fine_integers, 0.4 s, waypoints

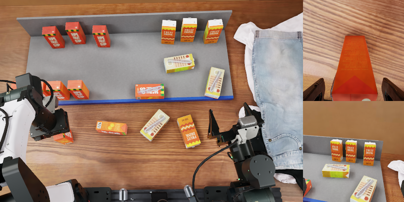R 237 -203 200, 98 19 -2, 19 -98 0, 93. L 205 313 86, -11 -3 -99, 27 -96 0, 60. Camera 38 2 901, 31 1 -95, -1 -100 -2
23722,-20301,19961,-21417,-2080,-20967,9288,20486,31294,8622,30897,4262,-1759,5969

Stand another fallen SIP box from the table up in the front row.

23719,-20294,19975,-21398,-2075,-20973,9288,20378,31202,7974,30827,4246,-2016,4242
